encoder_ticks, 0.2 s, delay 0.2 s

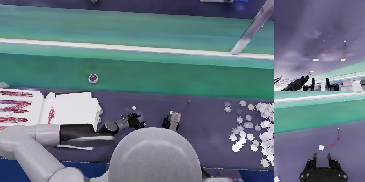R joints -8 30 -47 -120 45 14 -71, 359 -158 45, 80 -19 -56, -22 -97 0, 33. L joints -66 51 104 -121 105 -22 -25, 342 8 81, 40 -58 -71, 82 57 0, 33. Camera 40 32 1173, 39 0 -92, 3 -100 1
1953,2392,1515,684,2556,2206,1240,33,1301,2624,3228,675,3248,1802,1765,33

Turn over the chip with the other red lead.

1975,2241,1580,783,2508,2233,1209,34,1249,2731,3221,667,3264,1792,1884,34
